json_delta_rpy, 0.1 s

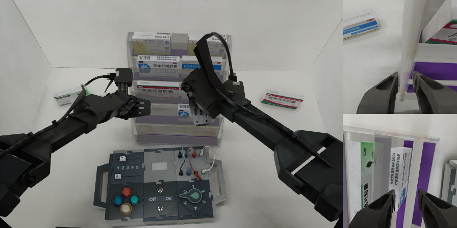R 414 -66 208, 25 -15 -96, -97 -9 -24, 30. L 432 155 146, 45 -2 -89, -1 -100 1, 17. Camera 14 7 862, 49 2 -87, 3 -100 0

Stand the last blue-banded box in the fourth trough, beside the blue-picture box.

{"right": {"position": {"x": 1.3, "y": -4.2, "z": 1.7}, "rotation": {"roll": -1.7, "pitch": -0.8, "yaw": 3.4}, "grip": 0.43}, "left": {"position": {"x": -5.0, "y": 0.8, "z": 9.5}, "rotation": {"roll": -0.1, "pitch": 0.1, "yaw": -0.1}, "grip": 0.32}}
